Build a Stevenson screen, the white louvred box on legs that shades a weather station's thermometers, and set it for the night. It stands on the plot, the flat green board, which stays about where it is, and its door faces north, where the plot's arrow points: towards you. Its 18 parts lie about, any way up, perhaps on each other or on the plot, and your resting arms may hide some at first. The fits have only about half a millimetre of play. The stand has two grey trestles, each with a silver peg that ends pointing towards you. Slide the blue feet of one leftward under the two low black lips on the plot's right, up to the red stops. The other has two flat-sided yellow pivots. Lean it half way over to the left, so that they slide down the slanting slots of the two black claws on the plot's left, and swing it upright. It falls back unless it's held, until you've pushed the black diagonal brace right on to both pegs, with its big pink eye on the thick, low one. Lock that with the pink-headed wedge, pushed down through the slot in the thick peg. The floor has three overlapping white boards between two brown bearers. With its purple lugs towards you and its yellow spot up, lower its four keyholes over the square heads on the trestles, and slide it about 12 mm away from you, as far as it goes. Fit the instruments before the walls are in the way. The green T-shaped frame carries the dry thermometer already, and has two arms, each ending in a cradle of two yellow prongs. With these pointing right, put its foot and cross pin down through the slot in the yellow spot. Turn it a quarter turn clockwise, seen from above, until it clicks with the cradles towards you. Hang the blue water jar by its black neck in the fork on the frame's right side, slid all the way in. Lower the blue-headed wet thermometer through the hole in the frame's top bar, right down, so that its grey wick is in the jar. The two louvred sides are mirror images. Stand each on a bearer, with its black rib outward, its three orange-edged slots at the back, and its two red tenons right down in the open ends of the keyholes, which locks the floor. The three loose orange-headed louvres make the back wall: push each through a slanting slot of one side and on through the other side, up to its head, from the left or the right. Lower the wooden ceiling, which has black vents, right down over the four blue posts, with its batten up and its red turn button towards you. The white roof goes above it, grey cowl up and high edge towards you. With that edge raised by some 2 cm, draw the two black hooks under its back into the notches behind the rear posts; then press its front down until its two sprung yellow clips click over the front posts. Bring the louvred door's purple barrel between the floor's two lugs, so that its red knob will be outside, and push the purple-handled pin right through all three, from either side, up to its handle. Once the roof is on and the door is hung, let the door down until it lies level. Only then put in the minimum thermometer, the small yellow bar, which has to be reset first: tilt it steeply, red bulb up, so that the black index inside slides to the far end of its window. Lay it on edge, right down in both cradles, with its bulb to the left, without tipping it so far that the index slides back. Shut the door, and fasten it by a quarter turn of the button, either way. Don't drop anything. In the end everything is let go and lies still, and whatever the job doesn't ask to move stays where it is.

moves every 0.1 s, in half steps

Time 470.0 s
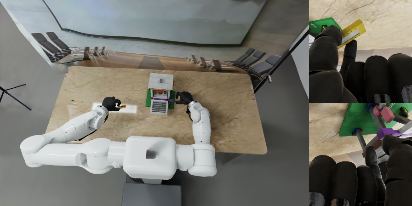C562 R533797412415550513484498401021e562772292 L437777389558581503494500600016e365704298

L557426473506512466490
L553442477500510468490
L551456479496510468490
L543470486496508468490
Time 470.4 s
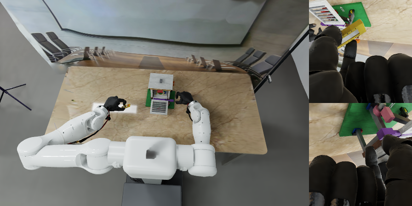C562 R533797412415550513484498401021e562772292 L446767384575567498501501600016e364701295

L537482488494506470490
L535496486490504470490
L537500486488504469490
L537504486488506469490
